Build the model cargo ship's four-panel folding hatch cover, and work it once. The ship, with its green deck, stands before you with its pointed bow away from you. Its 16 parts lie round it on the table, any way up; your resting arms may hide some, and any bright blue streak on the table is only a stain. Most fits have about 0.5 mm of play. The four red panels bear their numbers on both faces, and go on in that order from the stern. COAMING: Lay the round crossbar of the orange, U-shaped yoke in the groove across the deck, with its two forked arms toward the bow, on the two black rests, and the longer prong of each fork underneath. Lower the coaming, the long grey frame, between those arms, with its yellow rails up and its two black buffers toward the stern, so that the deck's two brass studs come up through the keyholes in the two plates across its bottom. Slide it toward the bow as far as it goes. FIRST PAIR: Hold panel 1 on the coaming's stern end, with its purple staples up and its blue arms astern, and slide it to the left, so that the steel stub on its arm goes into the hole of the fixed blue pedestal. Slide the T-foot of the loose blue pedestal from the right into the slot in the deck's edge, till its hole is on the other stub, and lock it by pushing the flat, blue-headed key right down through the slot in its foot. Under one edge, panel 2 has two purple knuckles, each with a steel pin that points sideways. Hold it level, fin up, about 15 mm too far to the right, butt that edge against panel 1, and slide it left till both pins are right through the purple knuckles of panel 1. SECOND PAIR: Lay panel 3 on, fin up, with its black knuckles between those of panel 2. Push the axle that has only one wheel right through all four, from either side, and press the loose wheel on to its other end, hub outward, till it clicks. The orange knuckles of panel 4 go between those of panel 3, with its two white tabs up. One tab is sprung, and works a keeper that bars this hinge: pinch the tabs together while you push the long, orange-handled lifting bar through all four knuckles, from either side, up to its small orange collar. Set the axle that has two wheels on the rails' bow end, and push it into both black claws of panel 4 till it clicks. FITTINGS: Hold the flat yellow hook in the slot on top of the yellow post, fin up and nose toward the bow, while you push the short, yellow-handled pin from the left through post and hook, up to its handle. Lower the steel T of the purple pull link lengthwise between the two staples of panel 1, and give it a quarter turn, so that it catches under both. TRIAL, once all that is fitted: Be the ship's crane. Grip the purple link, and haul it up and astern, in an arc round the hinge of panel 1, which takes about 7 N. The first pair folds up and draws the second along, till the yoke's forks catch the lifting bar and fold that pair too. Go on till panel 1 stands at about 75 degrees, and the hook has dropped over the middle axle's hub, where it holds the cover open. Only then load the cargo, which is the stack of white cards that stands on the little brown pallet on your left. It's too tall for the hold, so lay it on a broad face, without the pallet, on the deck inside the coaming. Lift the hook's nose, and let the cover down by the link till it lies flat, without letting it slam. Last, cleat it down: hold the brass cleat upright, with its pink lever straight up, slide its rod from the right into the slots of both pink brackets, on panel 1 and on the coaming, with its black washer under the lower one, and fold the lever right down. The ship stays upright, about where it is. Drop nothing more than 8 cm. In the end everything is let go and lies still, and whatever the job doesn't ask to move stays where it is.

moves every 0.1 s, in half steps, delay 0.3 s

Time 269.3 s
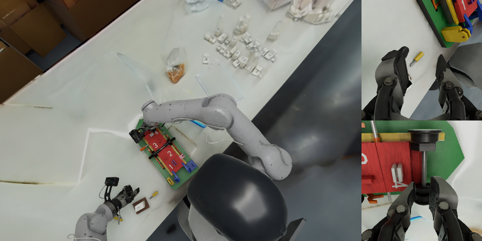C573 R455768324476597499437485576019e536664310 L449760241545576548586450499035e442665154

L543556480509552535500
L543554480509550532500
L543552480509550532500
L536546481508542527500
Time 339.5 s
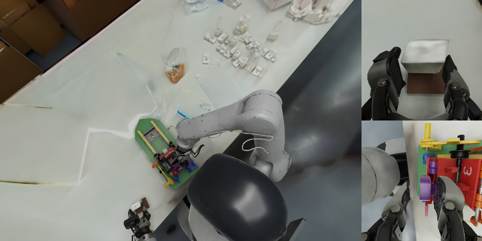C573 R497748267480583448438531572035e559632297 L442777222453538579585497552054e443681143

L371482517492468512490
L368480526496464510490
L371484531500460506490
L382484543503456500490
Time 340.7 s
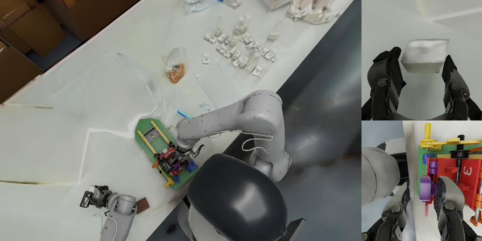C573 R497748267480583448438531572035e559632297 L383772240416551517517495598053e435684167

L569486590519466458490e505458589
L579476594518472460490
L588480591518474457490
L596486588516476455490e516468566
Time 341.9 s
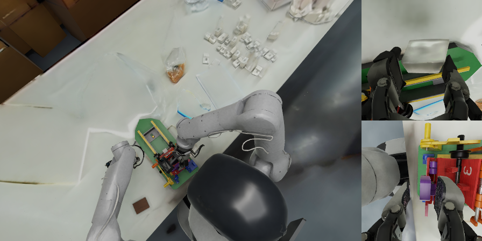C573 R497748267480583448438531572035e559632297 L433769287491599508445488583053e439677204

L598498562511490458490
L571516546507492469490
L550530532506496478490
L523536513501498490490
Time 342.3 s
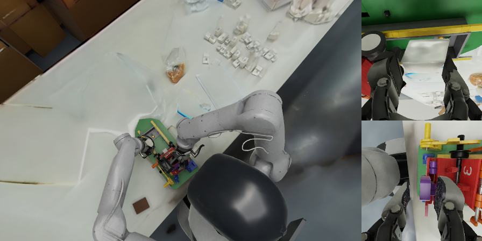C573 R497748267480583448438531572035e559632297 L455769301522596518436501577053e442680211

L507534504e501542501
L499520501e498532496
L501508499
hold
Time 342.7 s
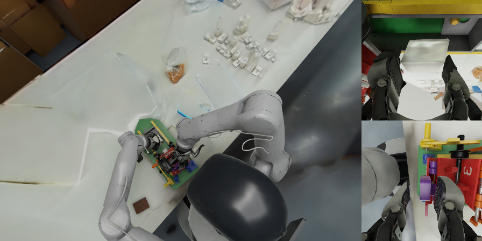C573 R497748267480583448438531572035e559632297 L464774307534592521435507575053e444687215

hold
hold
hold
hold
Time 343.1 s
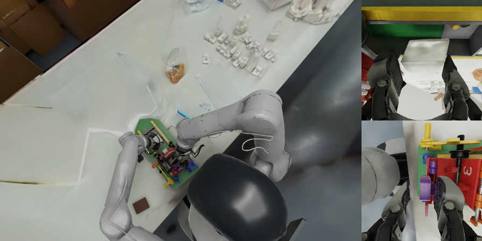C573 R497748267480583448438531572035e559632297 L464776307534592521435507575053e444691214

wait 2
L500504503501500501490
L503508503502500504490
L507512504
L509512502500500503490
L506512503502500504490e498522496
L504512501e500526494
L504512501
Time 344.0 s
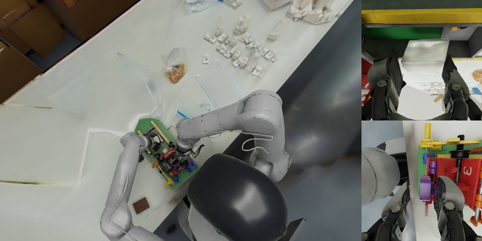C573 R497748267480583448438531572035e559632297 L464777307532592522434505575053e444692215

L501512501
L503512500
L503508500
L501510501
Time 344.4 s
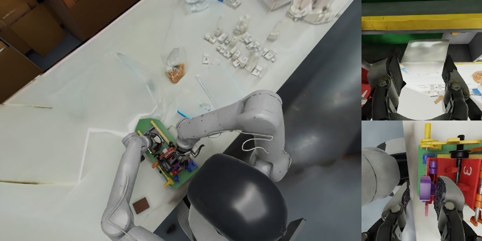C573 R497748267480583448438531572035e559632297 L465780308530593522434503575053e444695214

L501512501e501520499
L503514500e503522497
L503512500
L500508500
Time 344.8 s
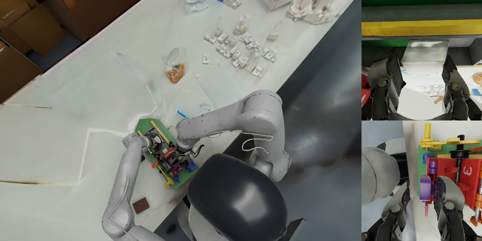C573 R497748267480583448438531572035e559632297 L465781308530593522434503575053e444696214

L501508501
L501510501
L503512500
L503514500
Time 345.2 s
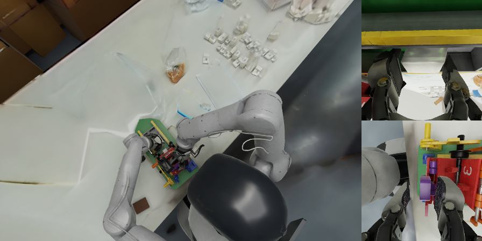C573 R497748267480583448438531572035e559632297 L465784308530593522434503575053e444699214

L503510500
L501510499
L500510500
L500510500
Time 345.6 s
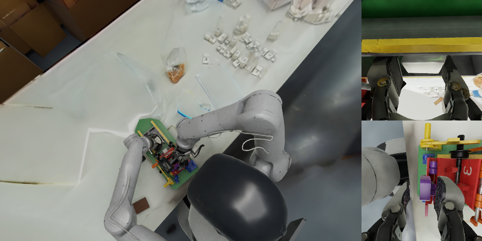C573 R497748267480583448438531572035e559632297 L465786308530593523434503575053e445700214

L500500500
hold
L500500500
hold
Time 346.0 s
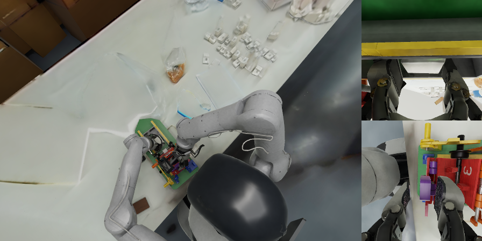C573 R497748267480583448438531572035e559632297 L465786308531593523435503576053e445700214

hold
L501504499
L501510499
L501510499
L500500500
hold
L500500500
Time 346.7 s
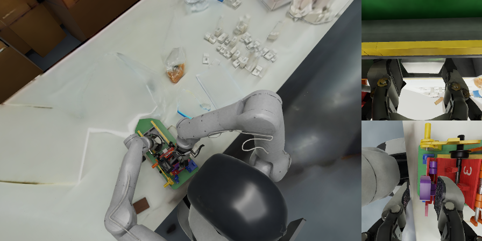C573 R497748267480583448438531572035e559632297 L465786308530593523434503575053e445700214

hold
L501498496
L503498494
L504500496
L504502496
L503504497
L501506499
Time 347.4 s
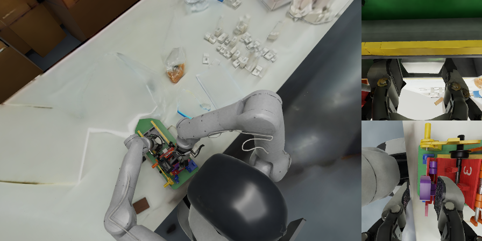C573 R497748267480583448438531572035e559632297 L465786307530593522434503575053e445700214

L500506500
L503506500
L503504500
hold
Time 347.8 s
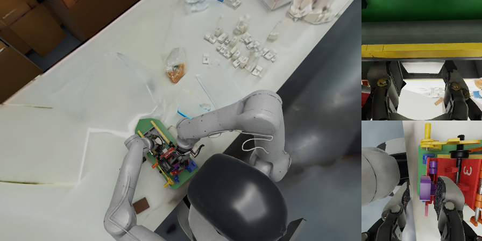C573 R497748267480583448438531572035e559632297 L465787307530593522434503575053e444700214

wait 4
L500500500
hold
hold
hold
L500500500500500500514
L500500500500500500508
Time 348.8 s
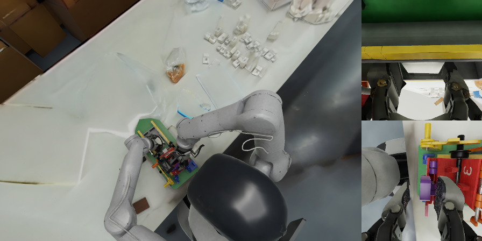C573 R497748267480583448438531572035e559632297 L465787307530593522434503575053e445701214

L500500500500500500507
hold
hold
hold
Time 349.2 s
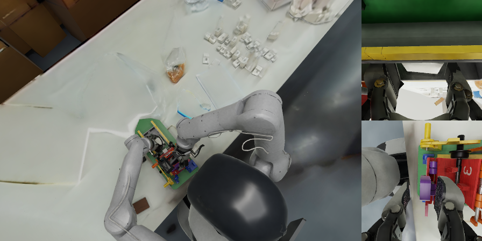C573 R497748267480583448438531572035e559632297 L465787307530593522434503575061e445701214

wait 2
L496484496
L491470492
L483456489
L481450488
L484456491
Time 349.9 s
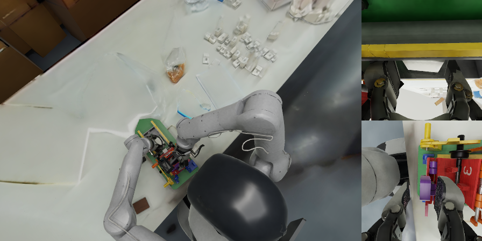C573 R497748267480583448438531572035e559632297 L465785306530593522434503575061e444700213

L488466492
L494482495
L499492499
hold
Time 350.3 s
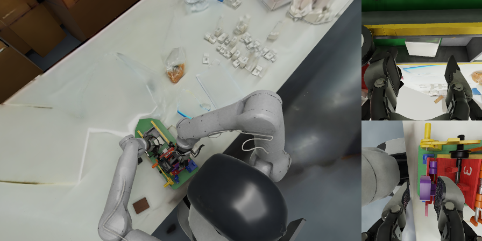C573 R497748267480583448438531572035e559632297 L462777304530593522434503575061e442695210

hold
hold
L477496495499500510474
L456494492501500520474
L413490485500502538483
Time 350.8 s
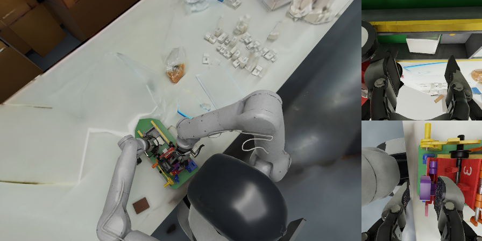C573 R497748267480583448438531572035e559632297 L462776304530593522434503575061e441694209

L386486477499504551500
L367480476500504559500
L363480475500506562500
L363478478501508564500e495458487
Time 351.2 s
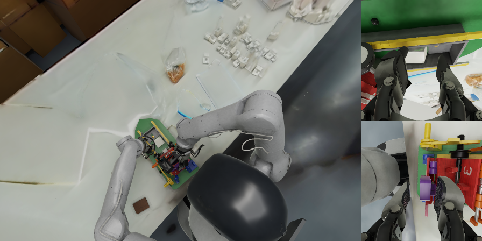C573 R497748267480583448438531572035e559632297 L449774302511597522436490576036e440691207

L365476479500508565500e498460490
L376470484502514566500
L384468491504516566500
L396466495504518564500
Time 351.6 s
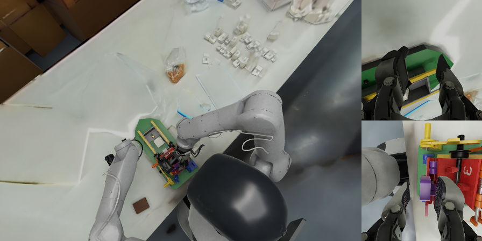C573 R497748267480583448438531572035e559632297 L420768298468592524450462578036e438684204

L404464496504520564500
L425456502506526562500
L444450505505528559500
L469438513507532558500
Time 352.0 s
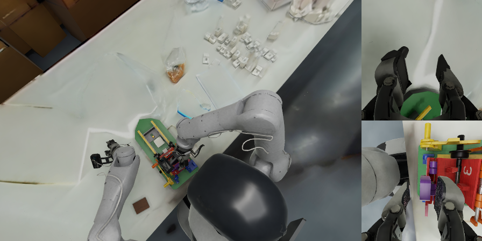C573 R497748267480583448438531572035e559632297 L397758298432565534484442580036e438681202

L485430516505536556500e503472497
L508436515505540554500e503470497
L521438516505544554500
L546458512502546548500
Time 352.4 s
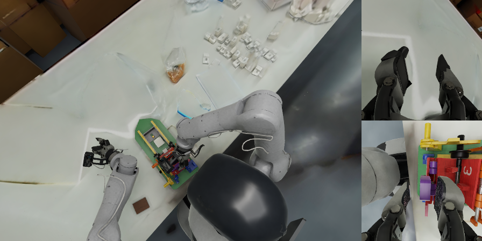C573 R497748267480583448438531572035e559632297 L389744301421529554528440575036e438679200

L561466507499548545500
L581482501498552541500
L592490495499554540500
L605512480496558534500
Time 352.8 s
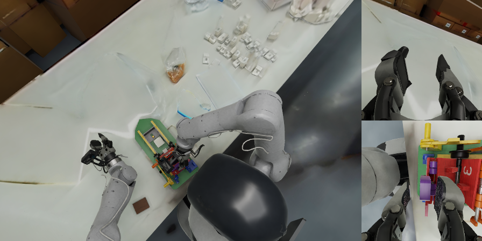C573 R497748267480583448438531572035e559632297 L398732305438499579571455555036e438675199

L613524468493560531500
L615540451490558526500
L616548444488558522500
L607556427485556519500
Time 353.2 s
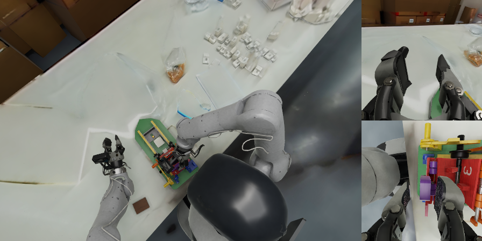C573 R497748267480583448438531572035e559632297 L421731303478488597596479519036e438672199

L598556416487554518500
L579558399485548513500e490506466
L564558388482546511500e485508454
L550556380482540508500
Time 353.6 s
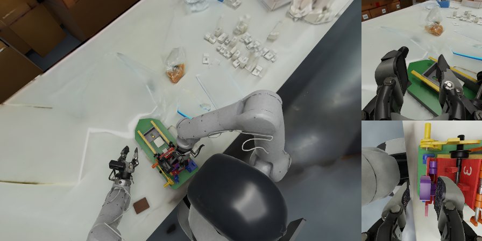C573 R497748267480583448438531572035e559632297 L445740289522495597597495478036e439670199

L551554382483540506500
L551552394483538506500e490512469
L550552407486536506500e490516466
L545534463493520505500
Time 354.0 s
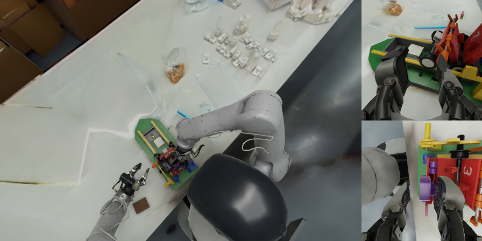C573 R497748267480583448438531572035e559632297 L460752265553508584585497447036e437671193

L549524509496508502500
L544514526
L534510523e495516493
L516506512e495512485
